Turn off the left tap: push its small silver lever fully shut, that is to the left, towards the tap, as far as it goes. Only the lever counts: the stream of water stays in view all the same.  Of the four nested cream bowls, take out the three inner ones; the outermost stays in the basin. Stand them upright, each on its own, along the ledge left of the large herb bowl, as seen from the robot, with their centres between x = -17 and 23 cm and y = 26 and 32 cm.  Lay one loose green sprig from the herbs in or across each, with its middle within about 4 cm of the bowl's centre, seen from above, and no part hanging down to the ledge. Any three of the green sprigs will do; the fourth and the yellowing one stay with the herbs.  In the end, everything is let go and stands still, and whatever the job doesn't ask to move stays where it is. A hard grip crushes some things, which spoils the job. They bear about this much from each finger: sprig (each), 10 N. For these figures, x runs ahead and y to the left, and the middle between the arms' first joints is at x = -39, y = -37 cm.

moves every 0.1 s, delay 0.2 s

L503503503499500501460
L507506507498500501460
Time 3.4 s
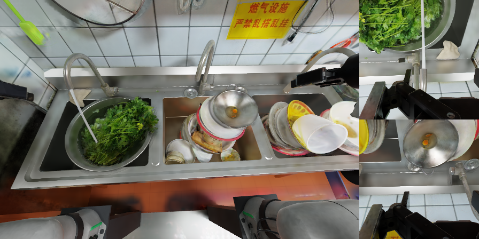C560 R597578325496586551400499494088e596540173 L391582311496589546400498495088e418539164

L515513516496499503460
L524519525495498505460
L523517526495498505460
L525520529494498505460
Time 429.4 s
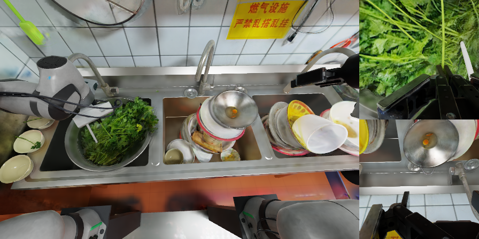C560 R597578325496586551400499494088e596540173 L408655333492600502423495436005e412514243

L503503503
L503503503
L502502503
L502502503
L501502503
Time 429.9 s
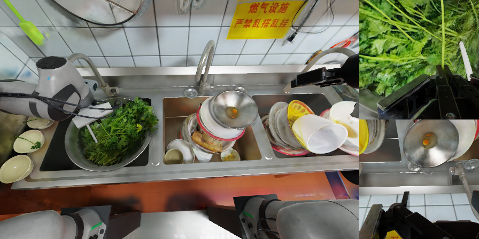C560 R597578325496586551400499494088e596540173 L408655333492600502423495437005e412514242

L501502503
L501502503
L501502503
L500501502
L500501502
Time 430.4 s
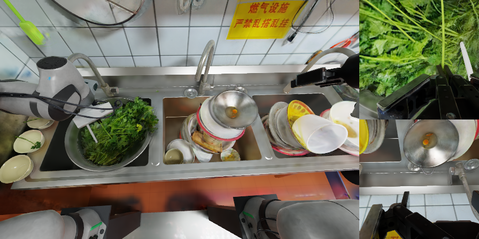C560 R597578325496586551400499494088e596540173 L408655333492600502423495437005e412514243

hold
hold
hold
hold
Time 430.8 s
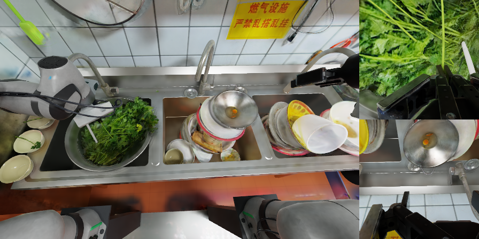C560 R597578325496586551400499494088e596540173 L408656334492600502423495437005e412514244

hold
L497499495
L495498493
L493498491
L492498488
L491497486
L491496485
L492495486
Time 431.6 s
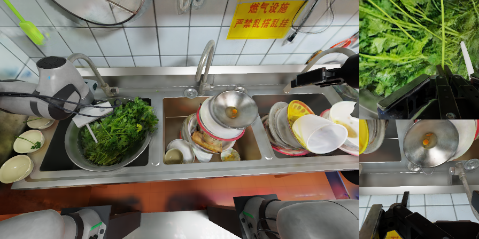C560 R597578325496586551400499494088e596540173 L407656333493600501423495436005e412514244

L493494488
L494493490
L495493491
L495493492
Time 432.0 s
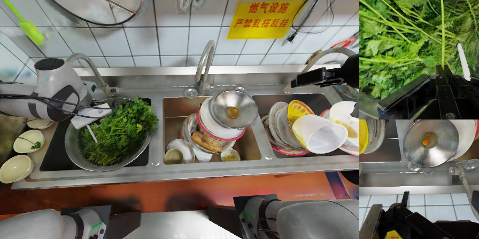C560 R597578325496586551400499494088e596540173 L406657332493600500423495436005e412514244

L496494492
L498495494
L500497496
L502499499
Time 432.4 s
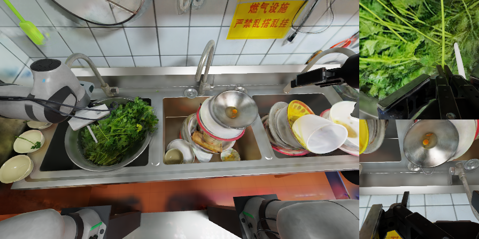C560 R597578325496586551400499494088e596540173 L405656330492600501423495436005e412513241

L503501501
L503502502
L502502503
L501502502
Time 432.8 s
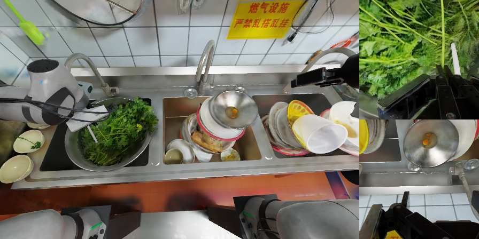C560 R597578325496586551400499494088e596540173 L405654329492600502423495437005e413513239

L500502502
L500502502
L500502502
L501502502
L501502502
L501502502
L501502503
L501502503
L500501502
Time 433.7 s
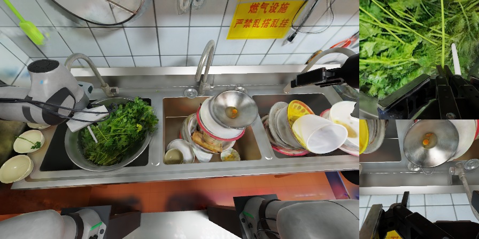C560 R597578325496586551400499494088e596540173 L405655329492600502423495437005e413513239

hold
hold
hold
hold
